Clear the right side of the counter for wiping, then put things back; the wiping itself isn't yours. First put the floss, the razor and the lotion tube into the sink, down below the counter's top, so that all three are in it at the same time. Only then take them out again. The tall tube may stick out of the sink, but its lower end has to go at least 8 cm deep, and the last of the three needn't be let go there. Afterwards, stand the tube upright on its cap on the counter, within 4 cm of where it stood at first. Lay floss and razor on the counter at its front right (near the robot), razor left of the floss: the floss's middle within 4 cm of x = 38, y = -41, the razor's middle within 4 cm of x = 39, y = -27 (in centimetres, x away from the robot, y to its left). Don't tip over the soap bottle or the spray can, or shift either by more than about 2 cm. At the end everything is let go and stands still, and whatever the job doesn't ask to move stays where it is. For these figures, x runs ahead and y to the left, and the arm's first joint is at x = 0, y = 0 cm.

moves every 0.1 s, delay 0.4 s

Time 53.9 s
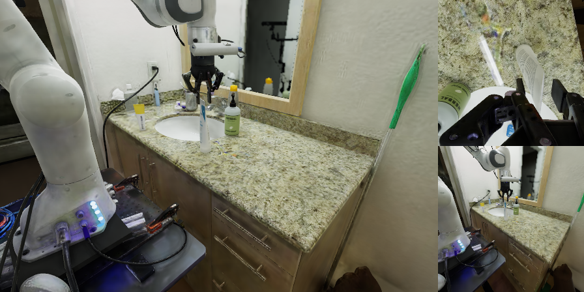C525 R488538434501600501407501463036e403436358

R495497533499508500500
R494502533498510500500
R495510532498512500500
R496514531498513500500
R497518528498514499500
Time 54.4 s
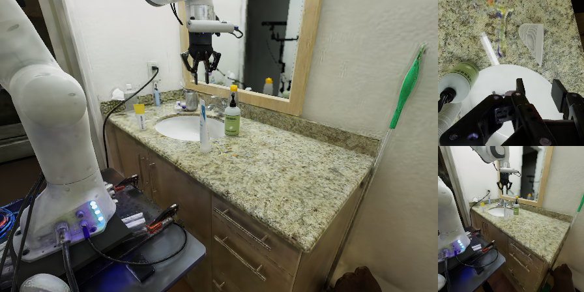C525 R485526448501600501405501470036e405436362

R497520527498514499500
R497523526498514499500
R497524524498515499500
R497524524498515498505
R497524523498514498505
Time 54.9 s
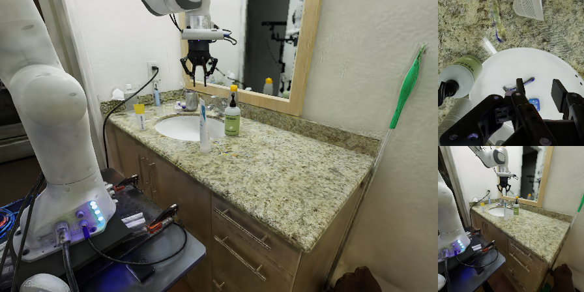C525 R483533462500600498400500491036e413436371

R497525522498514498500
R499526521498514499500
R498527522499514498500
R498527522499514498500
R497527521498514498500
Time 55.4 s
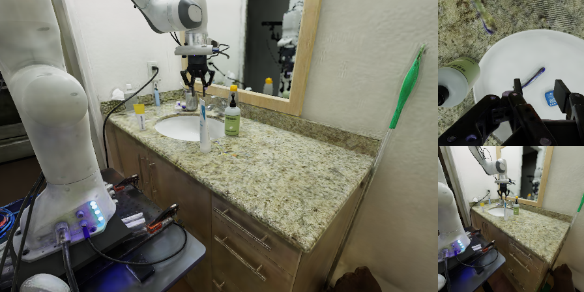C525 R481547475502600494402503521042e422439383

R498527521498514498500
R499527521498514498500
R498528519499515498500
R499528519499515498500
R499528519499514497500
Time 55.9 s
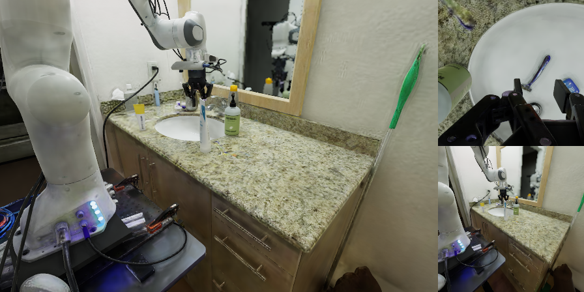C525 R480560484502600491410506543042e430443392

R498529519498513497500
R498529518498513497500
R499530517499512498500
R500530516499510498500
R501518509499505499500
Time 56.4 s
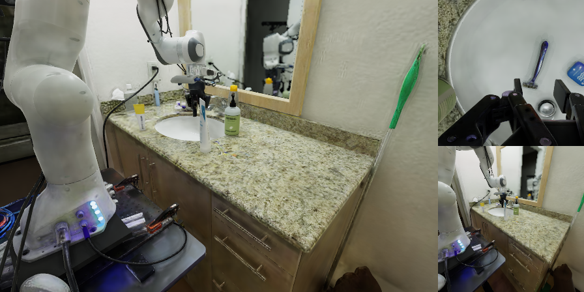C525 R478576494503599488426510567042e437452405

R501516507499503499500
R501515506500503499500
R499521507500503499500
R500515506
R501508502
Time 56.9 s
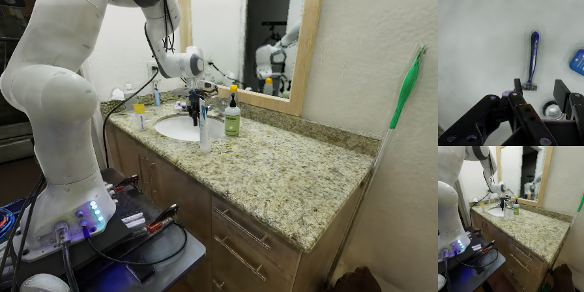C525 R477588500503599486437513576042e441460414

R502507501
R500511500
R501511502
R501508502
R501507502
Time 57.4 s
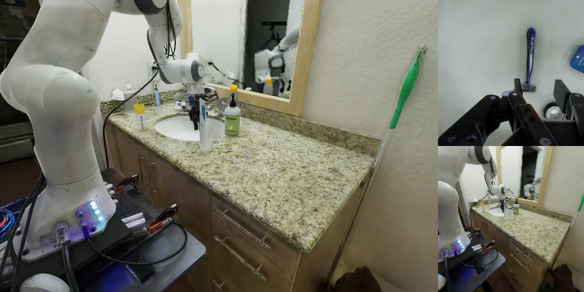C525 R477594502504599486439514578042e442464417

R500508501
R501507501
R501504501
hold
hold
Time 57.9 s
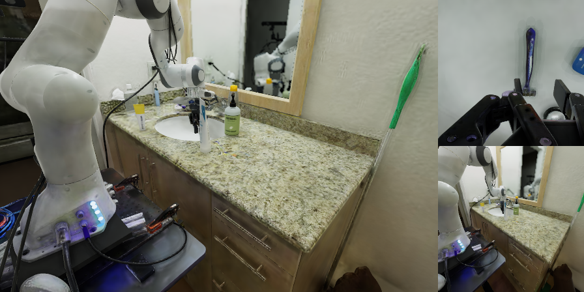C525 R477599502504599486439514578042e443466419

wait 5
R500510498
R500521497
R501530496500501500500
R501531496
R502526497
R501525498
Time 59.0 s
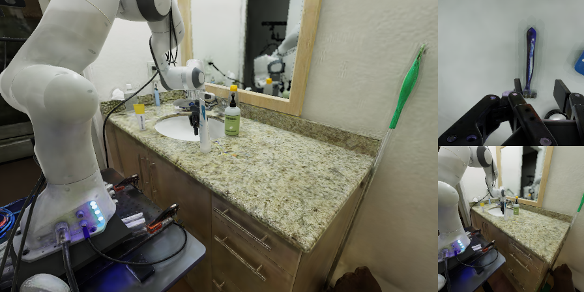C525 R477604502504599485439514578042e444468421

R501520498
R501517499
R501510500
R501507500
R500503500500500500460
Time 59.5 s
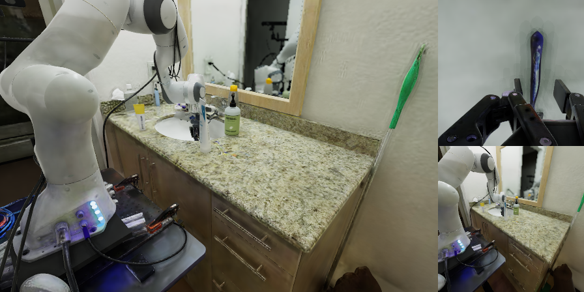C525 R478618499504599485440514579042e446475424

R500501500500500500460
R500500500500500500461
R500500500500500500471
R500500500500500500480
R500500500500500500488
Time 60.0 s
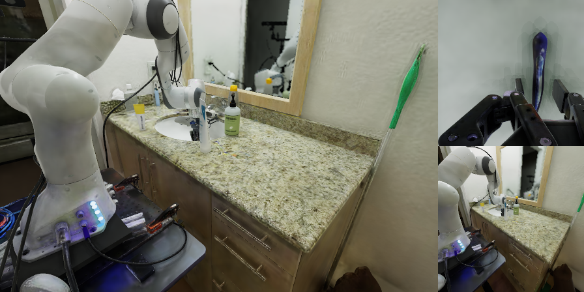C525 R478621499504599485440514579034e447477426

R500500500500500500488
R500500500500500500488
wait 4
R500491501
R499482503
R498466505
R496457505
R497472502
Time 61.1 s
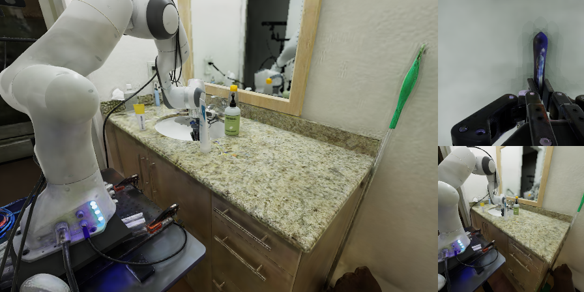C525 R478621499504599485440514579012e446476425

R498492498
R499507498
R500503500
R500497501
R499498500
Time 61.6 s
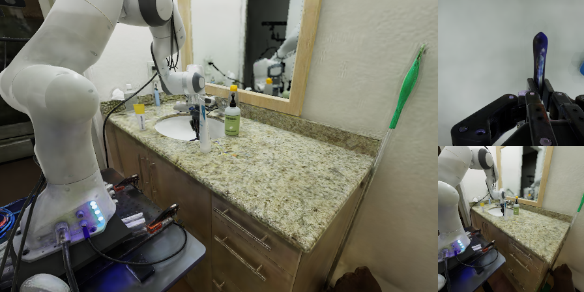C525 R478607501504599485440515579012e444470422

hold
hold
hold
hold
R500487499
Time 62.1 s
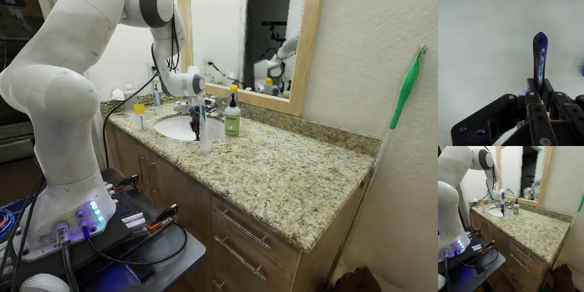C525 R478608501504599485440514579012e444469421

R501474498
R502456491
R504448485
R506446479501500500490
R507448477
R507450474501500501490
R507451474501500501490
R509451473
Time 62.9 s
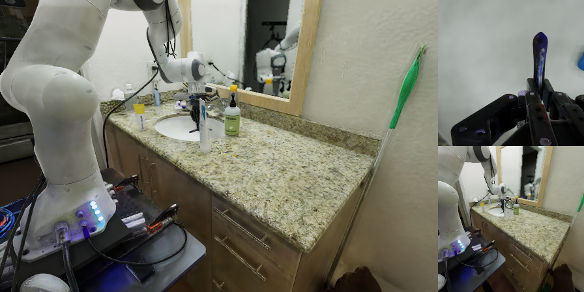C525 R479590498504599485440514579012e440460414

R509452471502500500490
R511453470
R513454468502500501490
R514457467
R515459466502500501490
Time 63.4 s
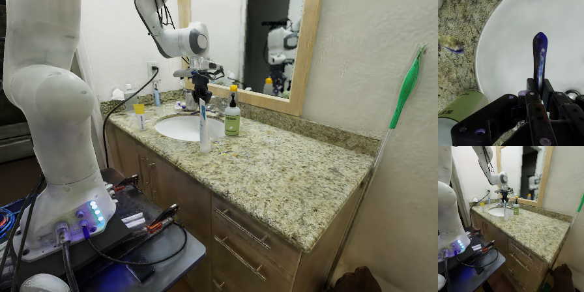C525 R484563485504599488440512579012e433446397

R515468467
R515474470
R515482474501500501490
R516484475
R516487472
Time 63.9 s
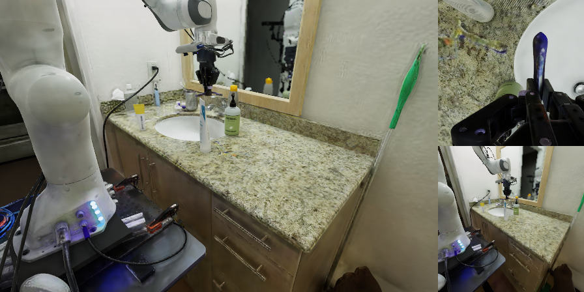C525 R491540469503600491440509580012e423439382

R516491471
R518496471501500500490
R520499471
R520503472502500500490
R518506473
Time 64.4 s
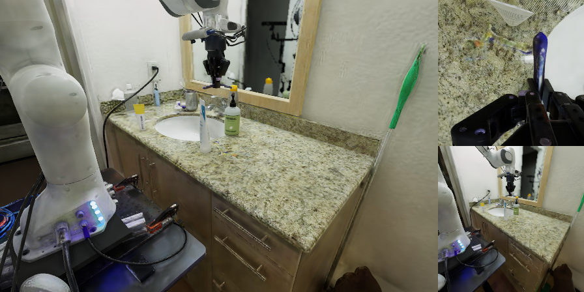C525 R500531454502600493440507580012e419437374

R518510472
R517511472501500500490
R516513473
R515515472501500500490
R513517472
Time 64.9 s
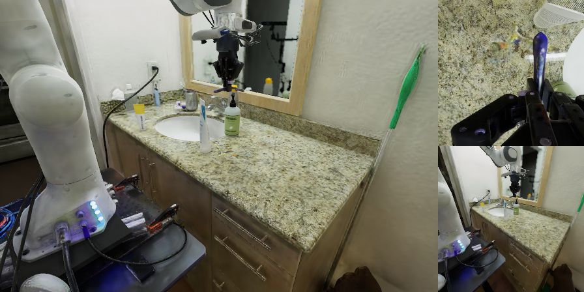C525 R510532439502600495440505580012e418436370

R513517472502500500490
R511518473
R509520474
R507522475
R507523475501500500490
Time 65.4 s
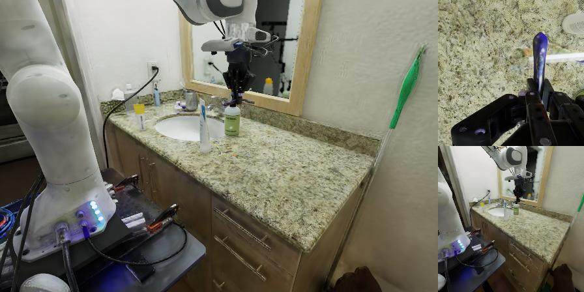C525 R518541423501600497440503580012e419436368

R507523474
R506523475
R505525477501499500490
R506526477
R506527477
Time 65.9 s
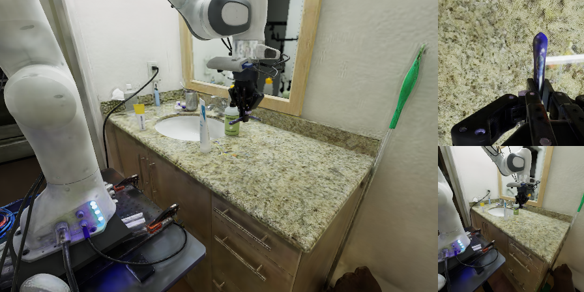C525 R521550411501600498440502580012e421436367

R506526478501500500490
R506527480
R506528480
R505528484
R504524488
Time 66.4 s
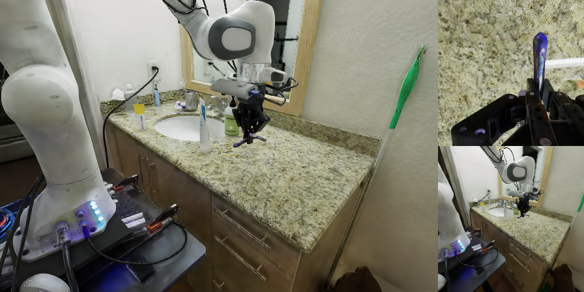C525 R523563399500600500440501580012e426437367

R504518491
R502509496
R501509498
R501510499
R502513498
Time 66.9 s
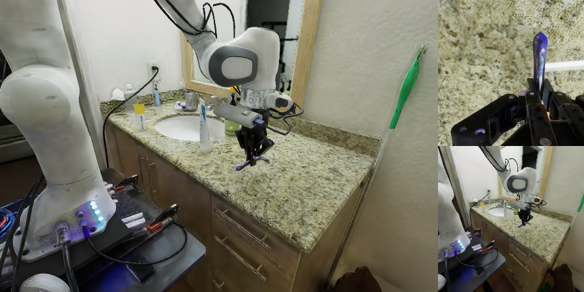C525 R525577390500600500440500580012e434439370

R502510498
R501507498
R501506498
R501508498
R502508499
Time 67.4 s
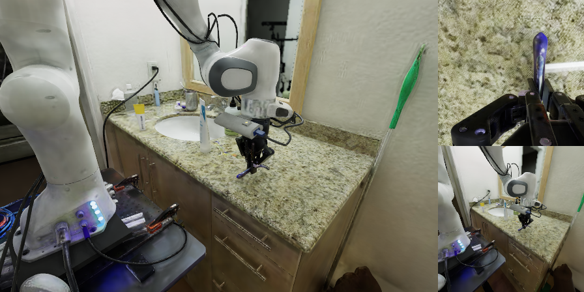C525 R526582388500600500440500580012e438441372

R501504500500500500522
R501501500500500500522
R501499500500500500522
R500499500500500500513
hold
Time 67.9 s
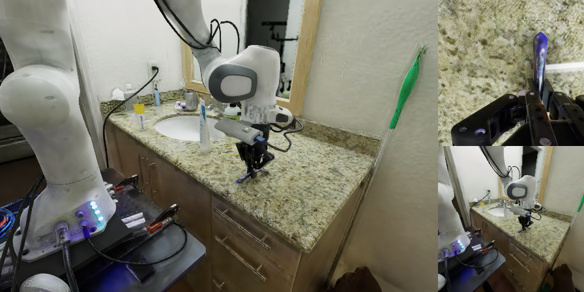C525 R526585388500600500440500580012e440442373

hold
hold
hold
R500487501
R499475502
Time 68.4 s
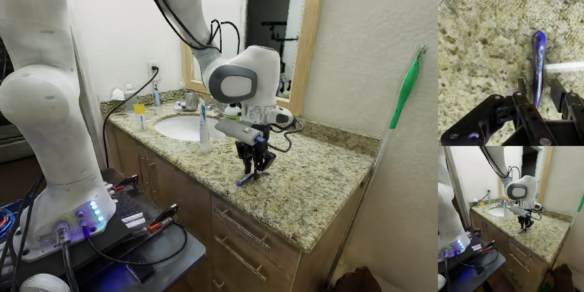C525 R526585388501600500440500580034e439441372

R494463512
R489463521
R487473528500501500500
R488481527
R488487526500502501500
R487488529
R487489531500502501505
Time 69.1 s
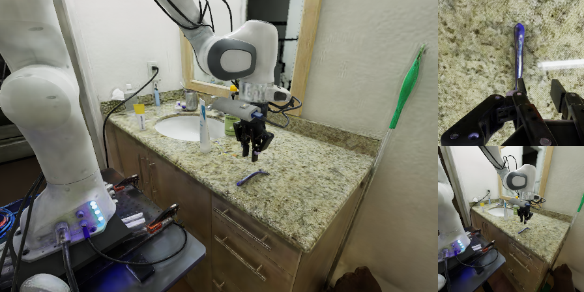C525 R523569396501600501440500580034e429438369

R487491530501503501505
R487494531501503501510
R487495531501503501506
R486498532500503502512
R486499532500503502507
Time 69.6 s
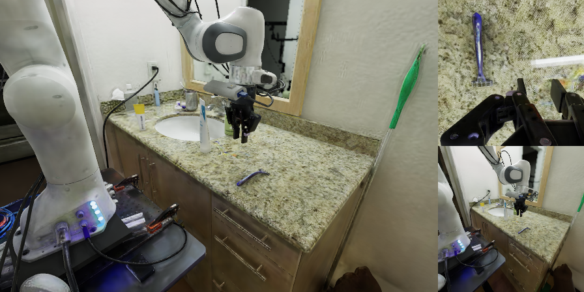C525 R517564409499600501442499582037e424437368

R488501533500503501512
R487503533501503501507
R487504532501503502513
R487504532501504502507
R487505532500504501511
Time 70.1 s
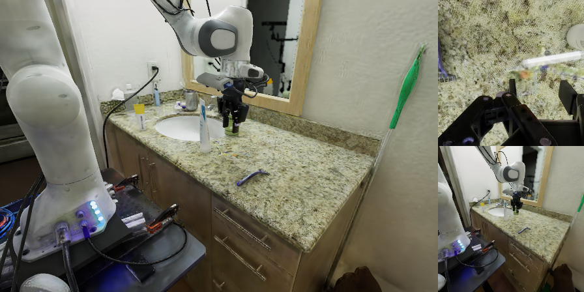C525 R510562425497600502447497584053e423437371

R486505532500503501505
R487506532501503501509
R487506532501503502505
R486506532500503502505
R486506532500503501500
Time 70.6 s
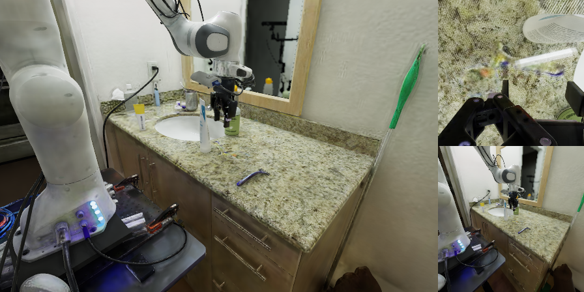C525 R502564443495600503452495588071e426438376

R486506532500503501500
R485507531501503501500
R486507532501503502500
R486508531501503502500
R486509531500503502500
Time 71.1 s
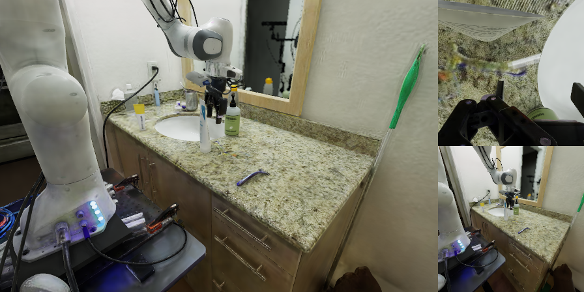C525 R495566458493600504456494590077e429440382

R485510531500503501500
R485510531500503501500
R486512531500504501500
R487513530500504502500
R486514530501503501500
